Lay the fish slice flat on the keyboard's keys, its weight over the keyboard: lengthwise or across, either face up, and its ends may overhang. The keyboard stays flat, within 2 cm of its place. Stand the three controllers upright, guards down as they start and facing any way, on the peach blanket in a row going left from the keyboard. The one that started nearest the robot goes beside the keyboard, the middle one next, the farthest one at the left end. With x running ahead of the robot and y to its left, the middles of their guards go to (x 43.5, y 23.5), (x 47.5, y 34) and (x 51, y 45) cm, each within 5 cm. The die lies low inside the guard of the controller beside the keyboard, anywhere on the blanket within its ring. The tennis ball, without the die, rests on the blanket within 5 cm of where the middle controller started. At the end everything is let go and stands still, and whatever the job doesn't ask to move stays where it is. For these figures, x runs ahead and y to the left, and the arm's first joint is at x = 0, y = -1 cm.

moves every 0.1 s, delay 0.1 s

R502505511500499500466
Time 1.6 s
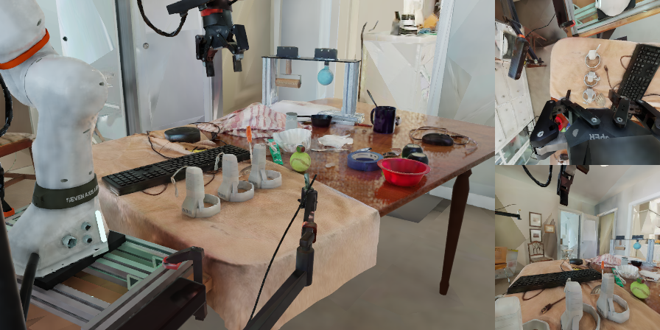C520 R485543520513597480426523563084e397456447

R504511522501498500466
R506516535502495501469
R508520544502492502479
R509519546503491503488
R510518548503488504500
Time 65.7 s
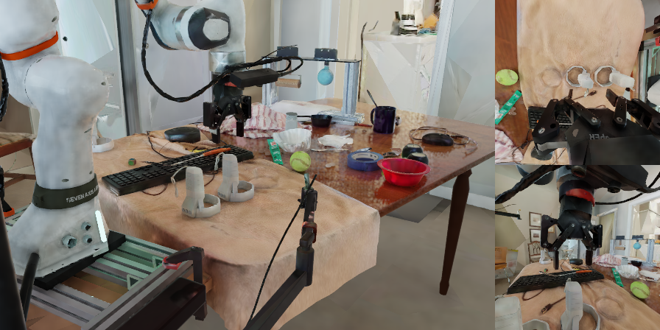C520 R486583522500600499432499426076e410455456

R501497498
R500498499
hold
R498500500
R497500500
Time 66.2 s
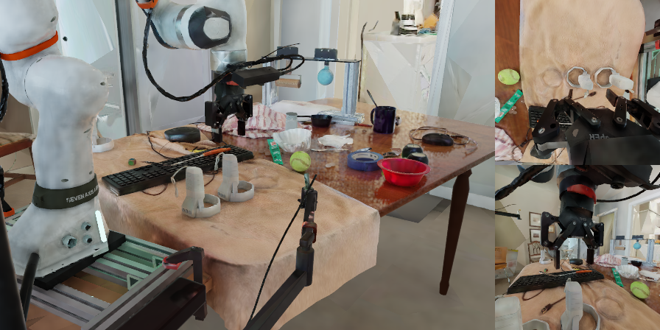C520 R487582521500600500434500425076e410455456

R497501500
R497501500
R497501500
R497501500
R497501500
R497501500
R497501501
R497501501
R497501501
R498500501
R498500501
R498500501
R498509501
R498517501500500501500
R499527501500499500500
R501532503500498500500
R503534503
R504530503
R505526503
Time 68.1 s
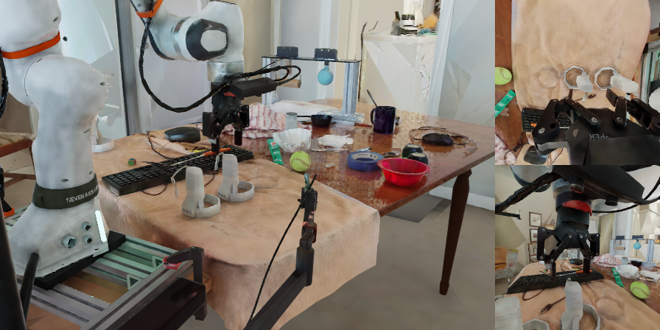C520 R485590521500600499435499424076e413455460

R505522503
R504518503
R504517503
R504516503
R504516503
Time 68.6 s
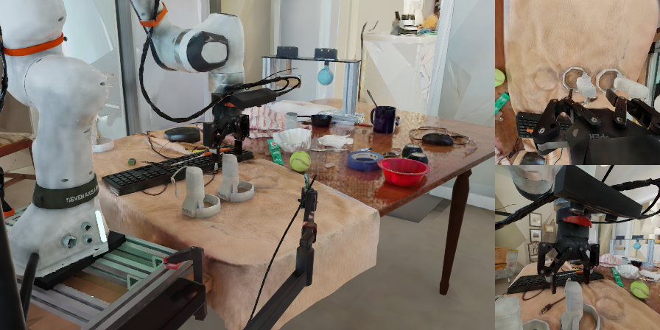C520 R485596521500600499435499424076e417455464

R504515503
R504512502
R504509502
R504507502
R504506503
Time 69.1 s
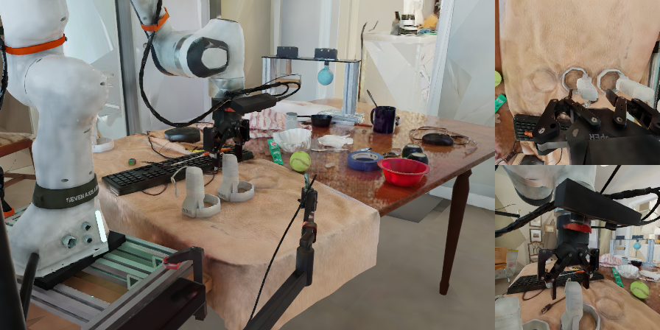C520 R485598521500600499435499424076e418455466

R504505503
R503505502
R503504502
R502504502
R502503502
R502503503
R502503503
R502503503
R502503503
R502503503
R502503502
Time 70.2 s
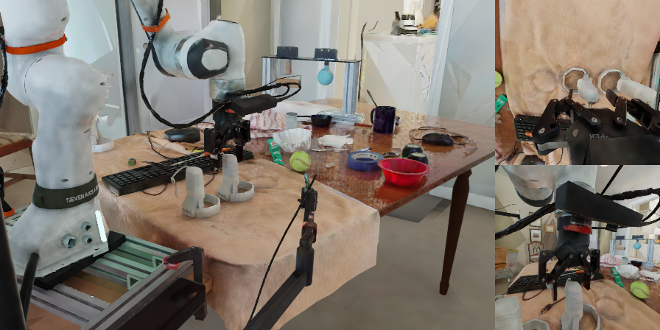C520 R486599521500600499435500424076e419455467

R501503502
R501502502
R501501502
R501500502
R501499502
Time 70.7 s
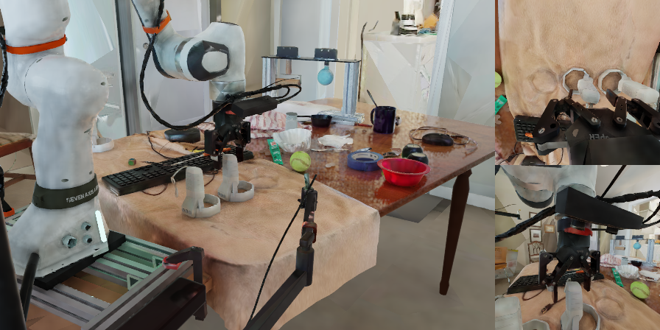C520 R486600521500600499435500424076e419455467

R501499502
R501499501
R502499501
R502499501
R502499501
R502499501500499500460
R501499501500499500460
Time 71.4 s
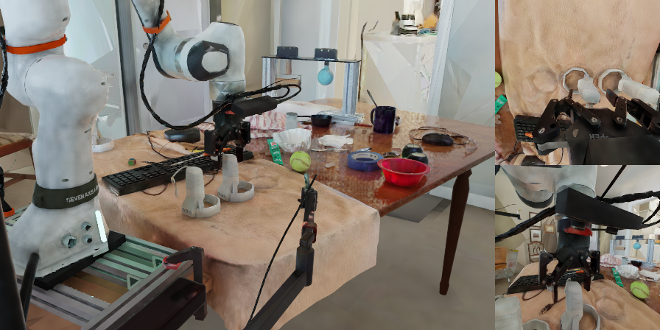C520 R486600522500600500435500424073e419455467

R501499501500500500460
R501499501500500500460
R501499501500500500460
R501499501500500500460
R501500501500500500464
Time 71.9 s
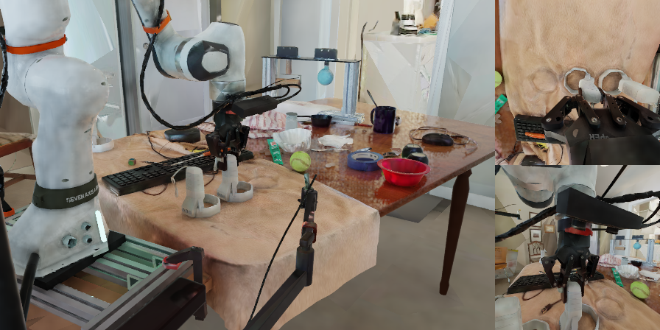C520 R486600522500600500435500424037e419455467

R501500501500500500464
R501500501500500500464
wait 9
R500487499
R500474499
R497454501
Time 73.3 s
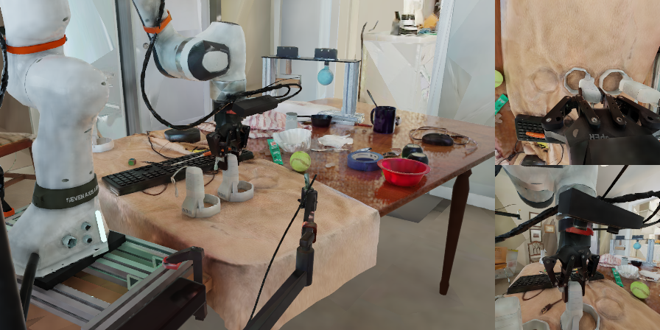C520 R487598523500600500435500424037e417455465

R493437501
R479434510
R465437518
R456455523
R453471524
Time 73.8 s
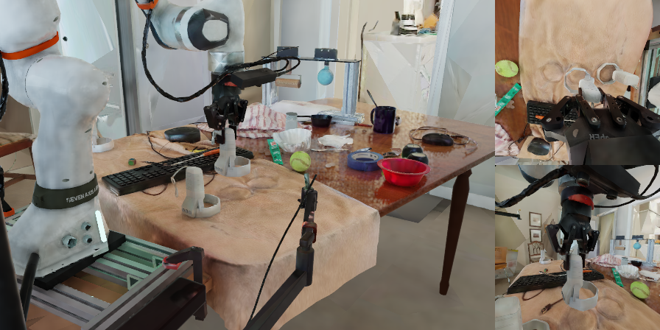C520 R482580529499600501437500422037e410455457

R457483521
R457492519
R457495519499503500490
R459497517499503500490
R458496518499503500490
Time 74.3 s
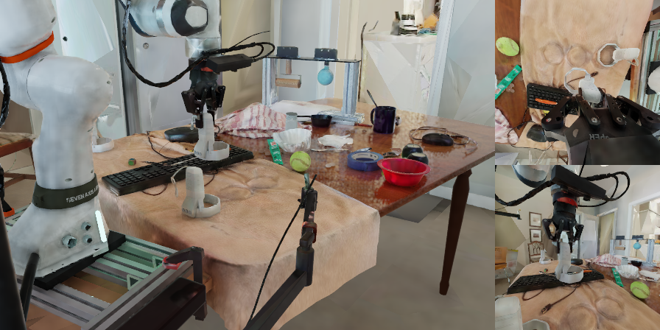C520 R467576541499600501438501422037e406455454

R458496518499503499490
R460496517498503499490
R460497518498503499490
R460497520498503499490
R463498520498503499490
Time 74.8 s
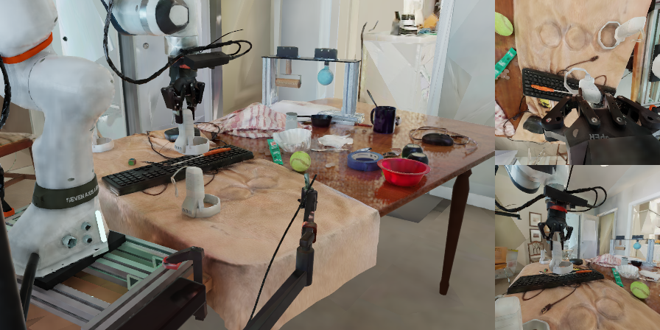C520 R452576550499600501438501422037e405455456

R464498522498503499490
R464497525498503500490
R466497525499503500490
R466498526498503499490
R465498527498503499490
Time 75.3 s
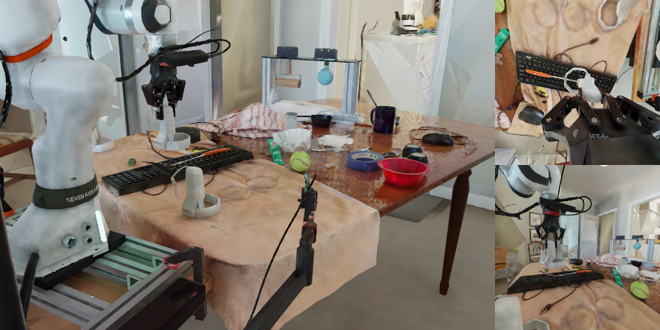C520 R437576561499600501438501422037e405454460

R466498526498503499490
R465498527498503499490
R465498527498503499490
R467498526498503499490
R466498527498503499490
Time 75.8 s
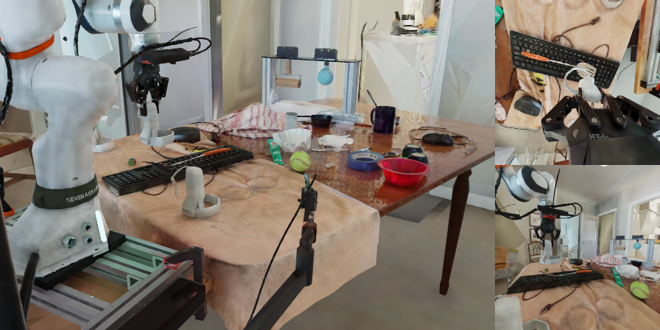C520 R423576572500600501438501422037e406454467

R465498527498504499490
R466498526498504499490
R466498527498503499490
R466497527498503499490
R468497526498503499490
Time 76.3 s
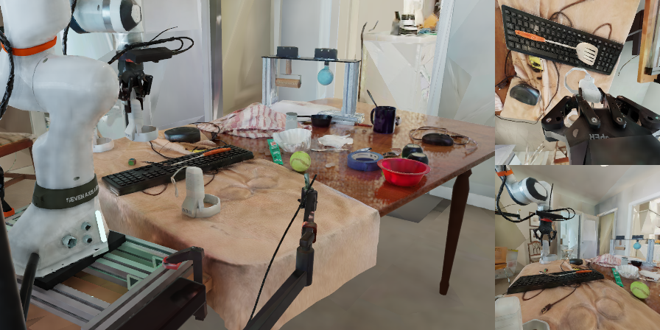C520 R411576581499600502437501422037e406455475

R467497526498503498490
R467497527498503498490
R469497526497502497490
R470500527497502497490
R470502528498502497490
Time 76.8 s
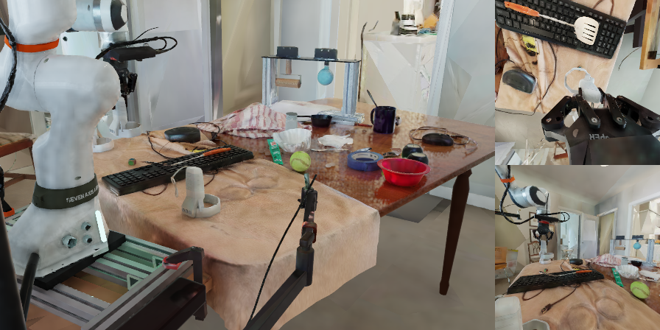C520 R395576593497600502437499422037e407458486

R472503527498502497490
R473512525498502497490
R475520524498502496490
R479523522498502496490
R486529517499502497490
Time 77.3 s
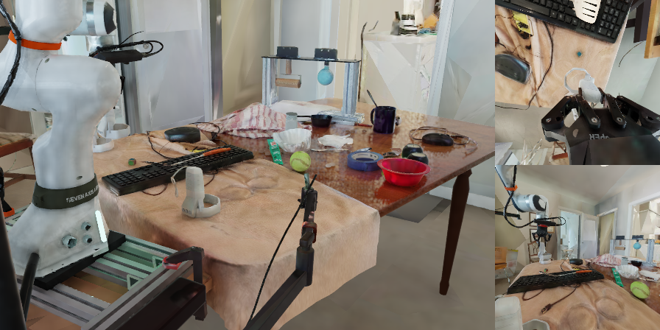C520 R385582600498600500437499422037e407461496

R493530513500502497490
R499528509500502497490
R501523506501502497490
R502516505501502497490
R502511504501502497490
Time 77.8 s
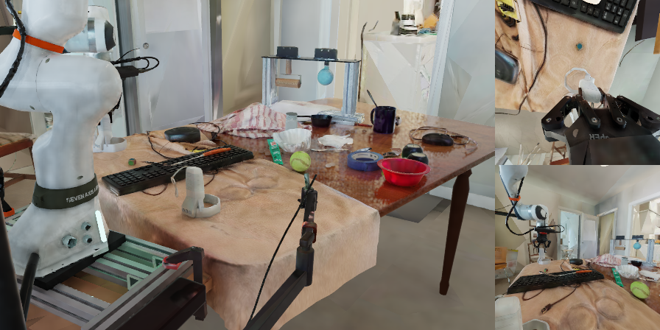C520 R382594603497600499437497422037e408466505

R503508504501502497490
R504506503502502497490
R504505503502502497490
R505505502502502497490
R505505501501502497490
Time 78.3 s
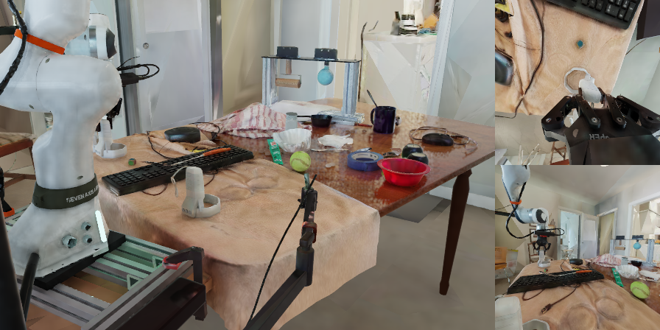C520 R382598603497600499437497423037e408468508

R505504501501502496490
R505502501501502496490
R505500501501501496490
R505500501501501497490
R505500501501502497490
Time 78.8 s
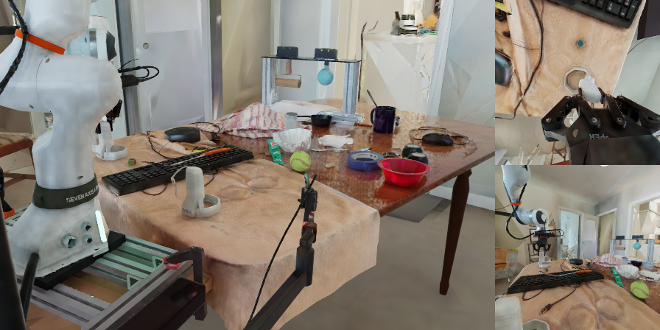C520 R382599603498600499436498423037e408468509

R505500501501502497490
R505500501501502497490
R505500501501501497490
R505500501501501497490
R504500501
R504500500
R504499500
R504499500
R504499500
R504499500
R504499500
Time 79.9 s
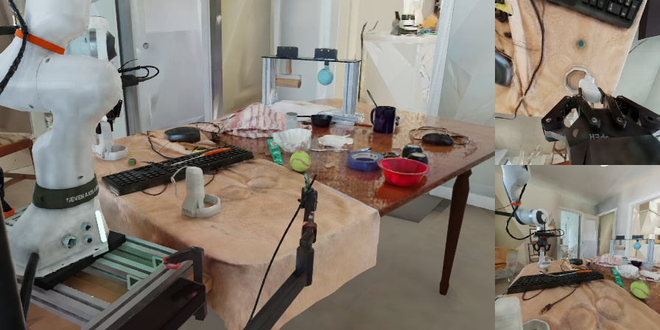C520 R382599603499600499436498423037e408468509

R503499500
R502499500
hold
hold
hold
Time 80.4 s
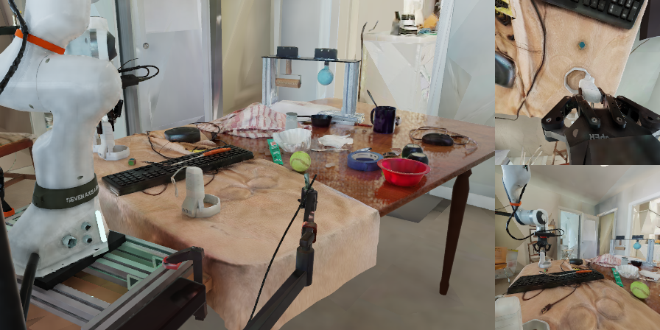C520 R383599604500600499436500423037e408468509

R500498499500500500540
R500498499500500500540
R500498499500500500540
R500498499500500500539
R500485499500500500530
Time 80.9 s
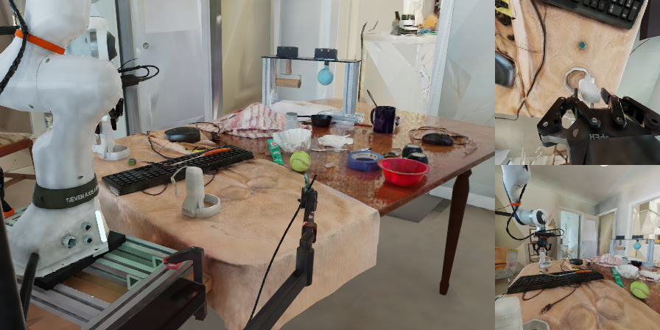C520 R383599604500600499436500423063e408468508

R500473499500500500521
R506456497500500500512
R512443493
R524450489498502501500
R535463486498503502500
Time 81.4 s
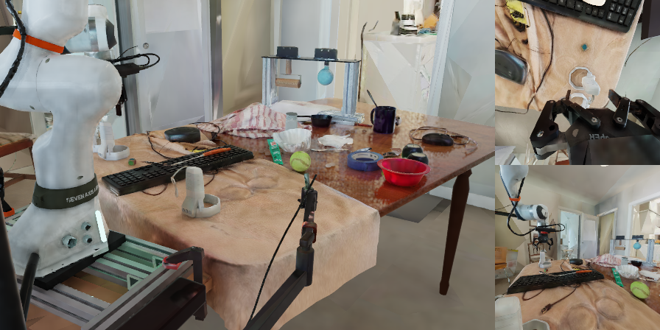C520 R386586605502600502434503425084e408465503

R538478484498503502500
R542492482497506503500
R543501479497508503500
R541503479497509503500
R541504480498511502500
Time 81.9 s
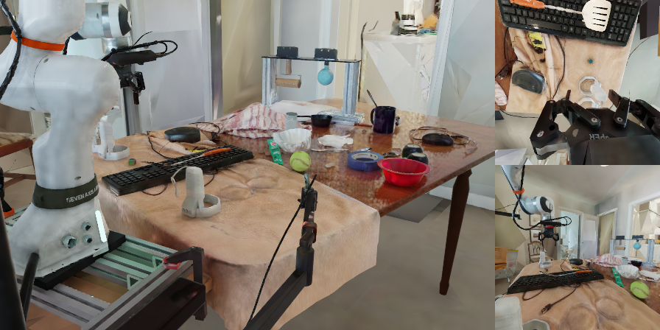C520 R403582603502600501427502432084e411462497

R541504481499512502500
R538504482499513503500
R539505483500515503500
R540505484500516503500
R538506485500515502500
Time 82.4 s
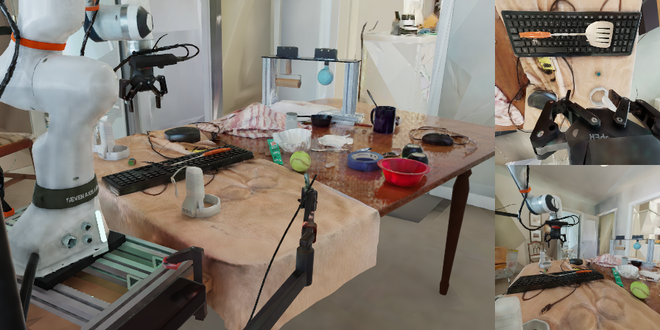C520 R421583600502600499417501445084e414461495

R538506485501515502500
R538506485501516502500
R537506486501515502500
R538506486501516503500
R538506487501516503500
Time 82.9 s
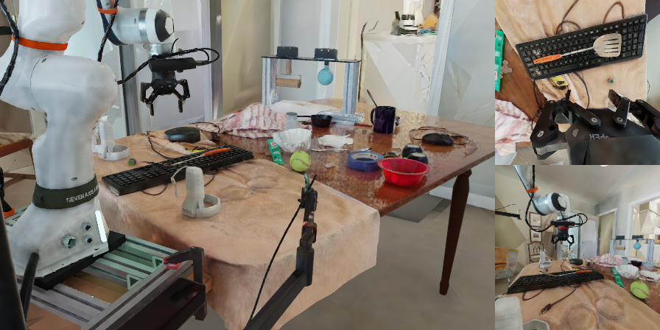C520 R438585596502600500408502462084e417461495

R537507488500515503500
R537508488500515503500
R538510490500516503500
R537510492501516503500
R539511494501516503500
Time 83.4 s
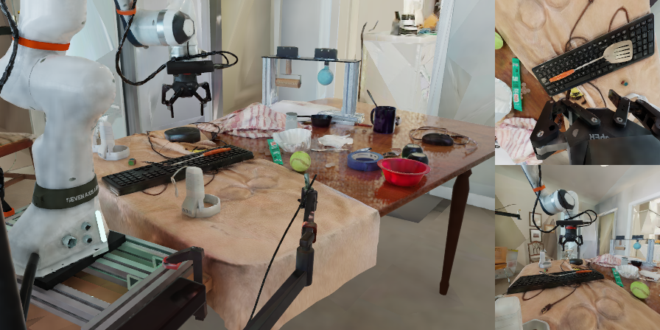C520 R455586591502600499402502480084e421462494

R540511496501516503500
R539510497501515503500
R540510498500515503500
R541511498500516503500
R539511499500515503500
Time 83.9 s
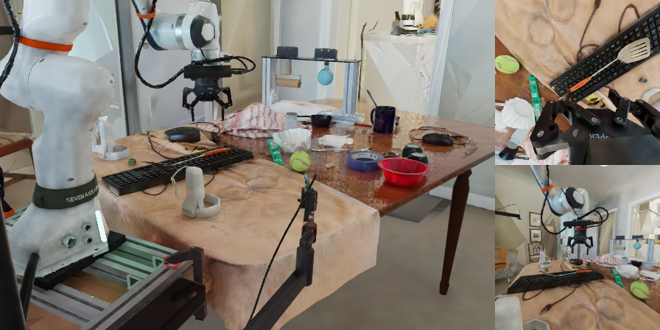C520 R471589588502600500400502499084e425464495

R541511499500516503500
R542511498500516503500
R540510498500515503500
R541511498500516503500
R541511498500516503500
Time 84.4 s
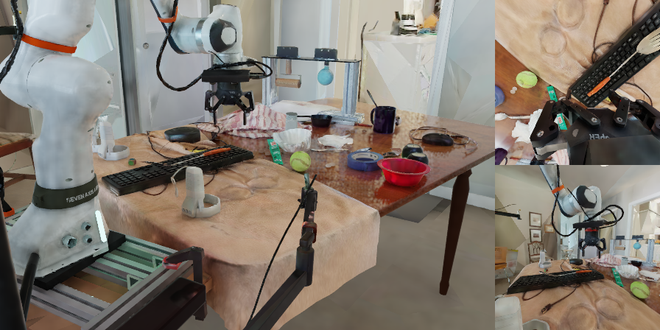C520 R490591585503600500402503521084e432467499

R540511498500515504500
R541511497500515504500
R542511497500515504500
R540510497500515504500
R541511497500513504500
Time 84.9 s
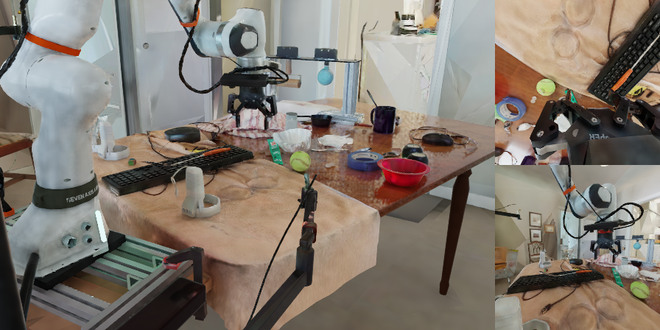C520 R505593583503600500407503537084e437471501

R542511497500511504500
R540511498499509504500
R541511498499506504500
R541512499500504504500
R539512499500503504500
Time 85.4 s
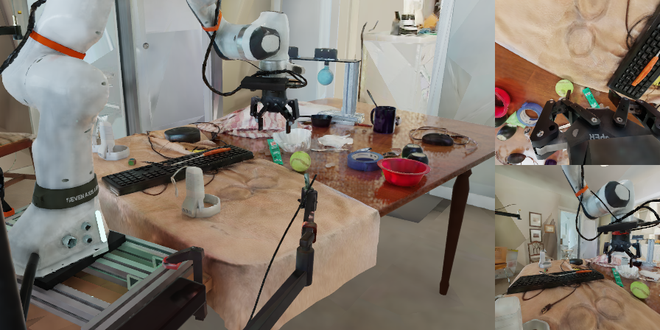C520 R522595580504600500412503547084e444476504

R528510500500501505500
R523509501500499505500
R519508502501498505500
R518508502501498504500
R516508502501498504500
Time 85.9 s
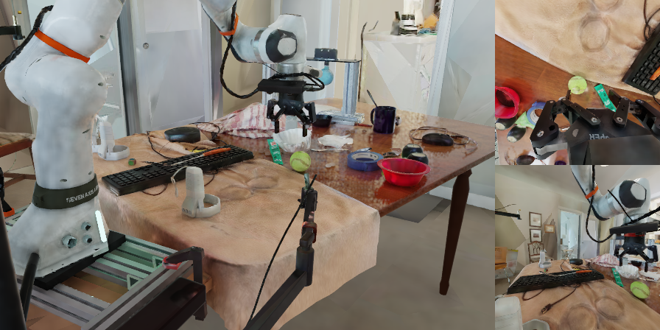C520 R532597578504600499413503549084e449481506

R513507501501499504500
R510507501501499505500
R508506501501498505500
R508506501501498505500
R507506502501498504500
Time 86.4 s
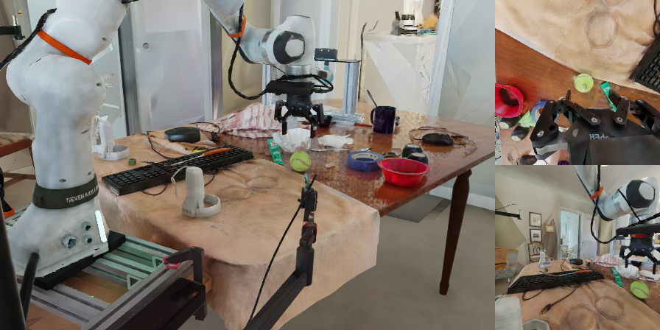C520 R538597578503600499413503549084e452484507

R506506502501498504500
R503506502501498504500
R500506502500498504500
R499505501500498505500
R498505501501498505500
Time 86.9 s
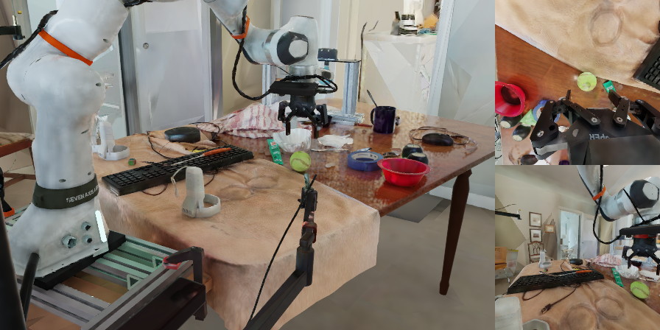C520 R539598578503600499413503549084e453486507

R498505501501498504500
R498505501501498504500
R497505501501499504500
R497505501501499504500
R497505501501499504500
R497505501501499504500
R497505501501499504500
R498504501501498503500
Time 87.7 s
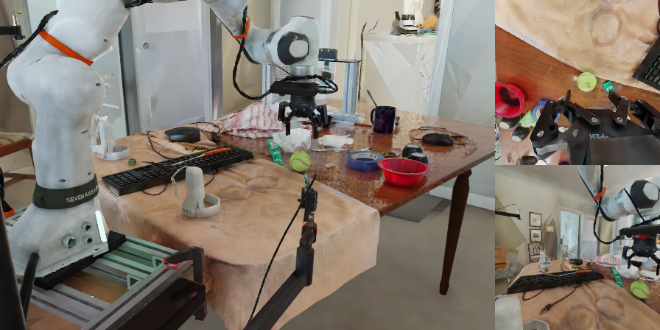C520 R539598578502600499413502549084e454486507

R500503501
hold
hold
hold
hold
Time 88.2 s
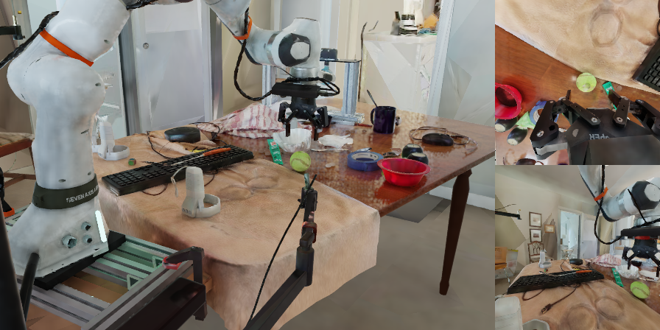C520 R539599578501600500412501548084e454487507

hold
hold
hold
R499509501
R499518501
R499528501
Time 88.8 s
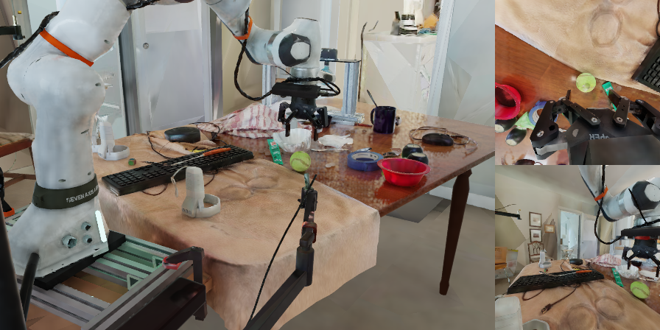C520 R539600578500600499412500547084e455488508

R500533502
R502532503
R502527503
R503521504
R503515504
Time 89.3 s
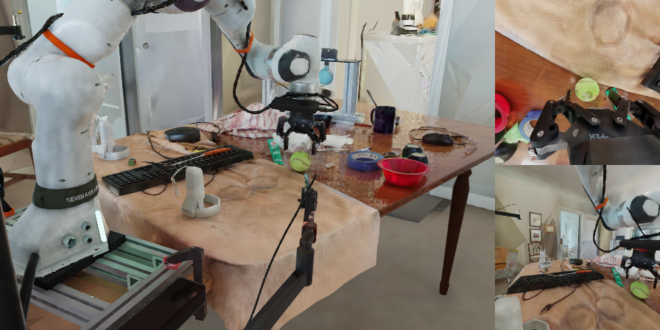C520 R538612577499600498412500547084e457492510

R503511504
R503510504
R503510504
R502510504
R502510504
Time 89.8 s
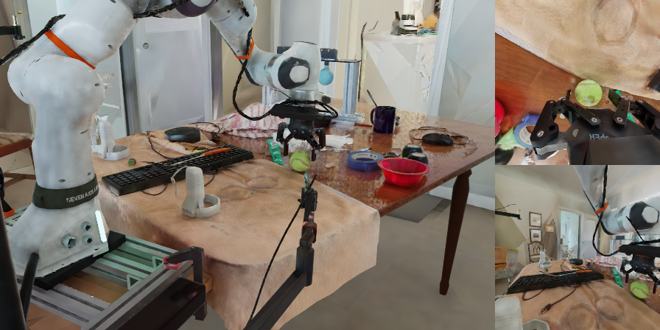C520 R538616577499600499412500547084e458494511

R502508504
R503505504
R503502504
R503501504
R503500504
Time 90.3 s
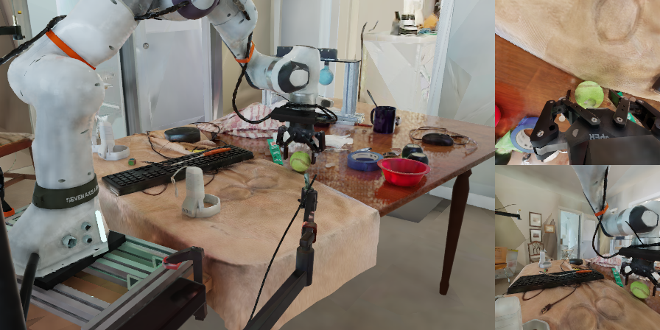C520 R538617577499600499412500547084e458495511

R502500504
R502501503
R502501503
R502501503
R502501503
R502501503
R502501503
R501501502
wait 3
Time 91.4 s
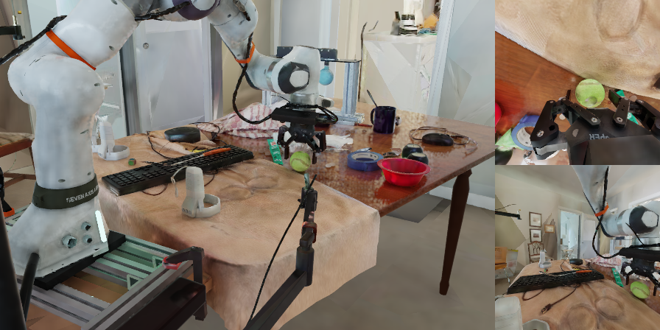C520 R539618578500600500412500547084e459495511

hold
R498500499500500500460
R498500499500500500460
R498500499500500500460
R498500499500500500460
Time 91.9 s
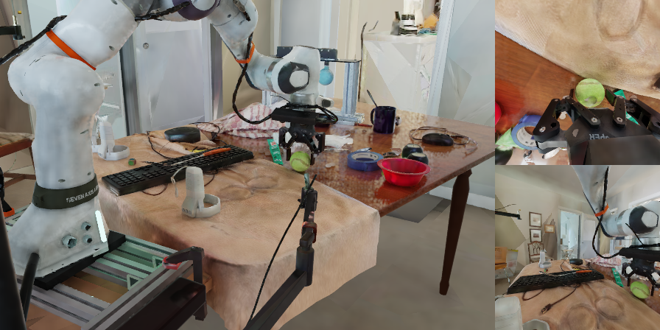C520 R539618579500600500412500547064e459496511

R498500499500500500460
R498500499500500500460
R498500499500500500460
R498500498
R498500498
R498500498
R498500498
R498500498
R498500498
